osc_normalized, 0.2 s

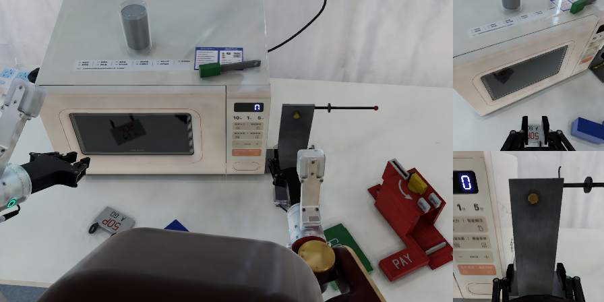R 632 -105 103, 99 11 -10, 11 -99 0, 62. L 480 270 242, 76 -30 -58, -37 -93 0, 20. Camera -46 -22 939, 63 5 -78, 8 -100 0

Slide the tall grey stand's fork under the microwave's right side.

[-0.001, -0.044, -0.068, -0.037, 0.197, 0.086, -0.41, 0.000, 0.000, 0.000, 0.000, 0.000, 0.000, 0.43]
